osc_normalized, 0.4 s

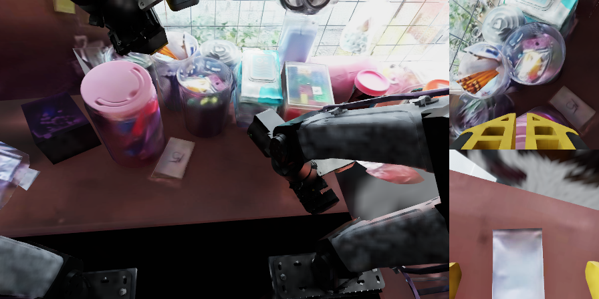R 190 -247 14, 18 -54 -82, -95 -31 -1, 92. L 323 57 285, 44 -40 -80, -88 -37 -30, 4. Camera -74 2 555, 55 -10 -83, -9 -99 6

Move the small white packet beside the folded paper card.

[-0.005, -0.006, -0.001, -0.010, 0.010, -0.004, -1.00, 0.000, 0.000, 0.000, 0.000, 0.000, 0.000, 0.92]
